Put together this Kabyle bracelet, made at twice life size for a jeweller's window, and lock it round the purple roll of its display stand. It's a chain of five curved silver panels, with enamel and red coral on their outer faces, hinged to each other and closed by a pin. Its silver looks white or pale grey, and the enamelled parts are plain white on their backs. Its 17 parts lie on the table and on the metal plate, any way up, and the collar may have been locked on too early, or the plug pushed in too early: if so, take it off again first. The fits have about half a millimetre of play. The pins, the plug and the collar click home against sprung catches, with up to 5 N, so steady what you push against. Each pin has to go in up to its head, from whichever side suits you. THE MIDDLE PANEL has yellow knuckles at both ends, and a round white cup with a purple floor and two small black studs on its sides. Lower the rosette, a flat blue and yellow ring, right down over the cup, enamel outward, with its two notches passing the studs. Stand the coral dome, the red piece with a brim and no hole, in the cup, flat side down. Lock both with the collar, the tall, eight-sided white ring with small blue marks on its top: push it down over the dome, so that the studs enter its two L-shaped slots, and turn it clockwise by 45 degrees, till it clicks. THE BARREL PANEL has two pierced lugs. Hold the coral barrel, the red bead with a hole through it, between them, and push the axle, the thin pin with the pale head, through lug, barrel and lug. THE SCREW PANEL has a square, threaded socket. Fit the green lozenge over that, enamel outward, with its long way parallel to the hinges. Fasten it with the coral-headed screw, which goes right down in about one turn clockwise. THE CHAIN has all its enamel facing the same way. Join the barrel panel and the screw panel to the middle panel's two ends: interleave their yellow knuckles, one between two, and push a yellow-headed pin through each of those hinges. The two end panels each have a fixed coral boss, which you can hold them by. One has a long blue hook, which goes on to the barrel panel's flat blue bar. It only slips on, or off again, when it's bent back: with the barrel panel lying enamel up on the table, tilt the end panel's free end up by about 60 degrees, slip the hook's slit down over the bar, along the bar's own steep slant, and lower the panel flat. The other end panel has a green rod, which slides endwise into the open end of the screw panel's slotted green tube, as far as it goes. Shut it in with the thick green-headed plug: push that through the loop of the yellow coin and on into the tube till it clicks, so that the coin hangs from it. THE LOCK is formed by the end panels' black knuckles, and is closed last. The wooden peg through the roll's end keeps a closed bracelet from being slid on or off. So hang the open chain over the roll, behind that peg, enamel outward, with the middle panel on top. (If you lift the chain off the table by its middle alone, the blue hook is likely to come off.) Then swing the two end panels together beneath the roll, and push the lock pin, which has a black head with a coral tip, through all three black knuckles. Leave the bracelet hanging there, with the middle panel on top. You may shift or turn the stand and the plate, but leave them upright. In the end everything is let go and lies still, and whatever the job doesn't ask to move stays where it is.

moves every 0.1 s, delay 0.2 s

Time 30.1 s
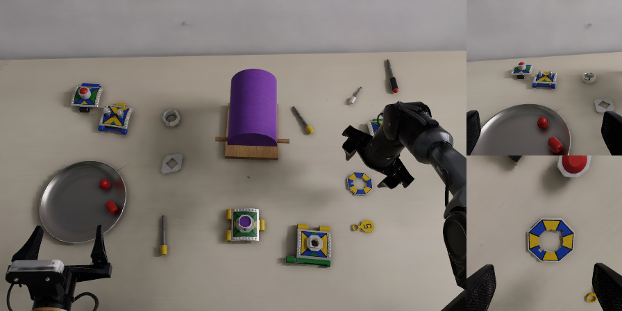C565 R567700336500600503568502427081 L422672297496521598599511502100

R503506495
R503504496
R502503497
R500501499
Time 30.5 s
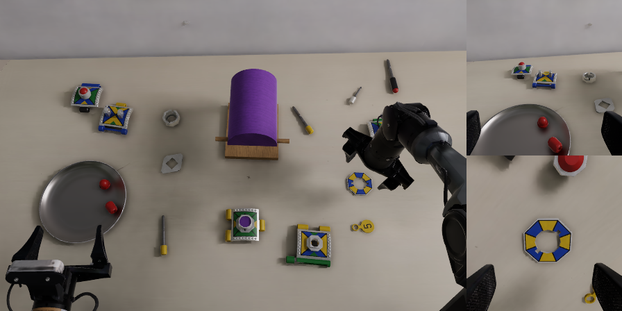C565 R568702335500600501568500427081 L422672297496521598599511502100

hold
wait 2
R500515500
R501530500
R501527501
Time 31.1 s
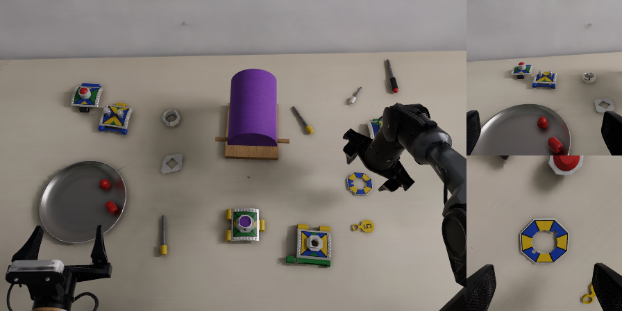C565 R568703334501600500568499426081 L422672297496521598599511502100

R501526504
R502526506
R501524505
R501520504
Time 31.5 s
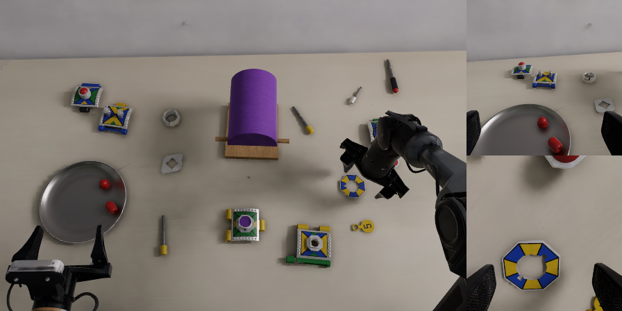C565 R568713333501600498568498426081 L422672297496521598599511502100

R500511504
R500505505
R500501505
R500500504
